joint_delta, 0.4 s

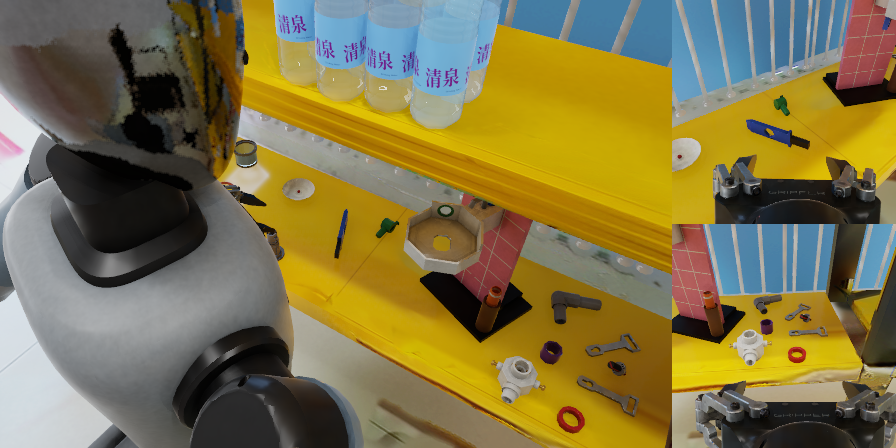R joints -110 78 72 136 18 -32 -38, 304 -328 179, 80 21 -56, 26 -97 0, 104. L joints 110 -75 -74 -129 -18 25 45, 293 347 154, 78 -27 -56, -33 -94 -1, 77. Camera -61 -361 924, 42 56 -71, 80 -60 0

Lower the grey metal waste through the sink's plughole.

L486575506685470321596465
